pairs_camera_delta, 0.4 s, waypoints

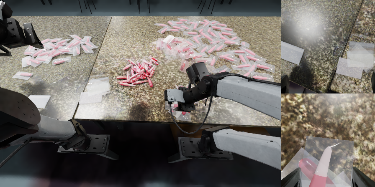R 167 52 571, -36 37 86, -2 -92 39, 58. L -389 -150 387, -16 9 98, 93 -31 18, 98. Camera 548, -2 -55 -83

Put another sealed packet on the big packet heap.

R: position x=-4 y=-44 z=-38 rotation rx=+3.9 ry=-0.4 rz=+0.3 grip=-4 | L: position x=+0 y=+0 z=+0 rotation rx=+0.0 ry=+0.1 rz=+0.1 grip=+1
